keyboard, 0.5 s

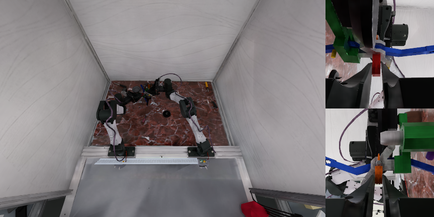R -119 814 655, -100 2 2, 2 100 -1, 10. L -180 814 620, 73 1 69, -4 -100 6, 11. Camera 964, 1 86 51, 100 -1 0

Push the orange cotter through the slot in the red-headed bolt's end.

R> d1 s6 q2 z15 L> a1 r7 w1 i1 x11
